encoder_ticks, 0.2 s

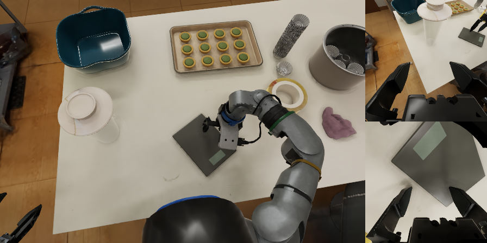R joints -67 -56 60 23 -10 -54 71, 277 -146 20, -6 21 -98, 29 94 18, 80. L joints 50 69 90 -5 -40 48 -85, 163 341 193, 71 -40 -58, -48 -88 2, 82. Camera 82 13 652, 37 -8 -92, -22 -98 0
1281,1414,2728,2315,1939,1437,2857,80,2614,2836,3072,1986,1598,2591,1082,82

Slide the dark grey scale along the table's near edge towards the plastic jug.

1283,1400,2733,2246,1970,1499,2885,80,2614,2836,3072,1986,1598,2591,1082,82
